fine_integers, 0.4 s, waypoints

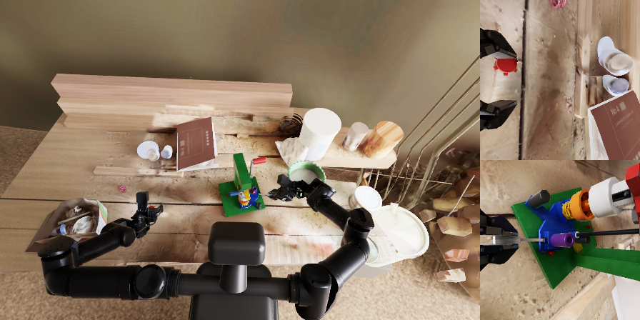R 501 -176 43, 13 70 -70, 98 -18 0, 12. L 399 424 60, 70 4 -71, 6 -100 0, 63. Camera -110 -7 1276, 56 0 -83, 4 -100 2
50105,-17637,4349,-19301,-16041,-8110,1196,39877,42439,6002,-28845,-811,-11870,6251

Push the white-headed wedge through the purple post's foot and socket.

50106,-17655,4333,-19303,-16061,-8106,0,46098,57161,6482,-26746,-6567,-11018,6200
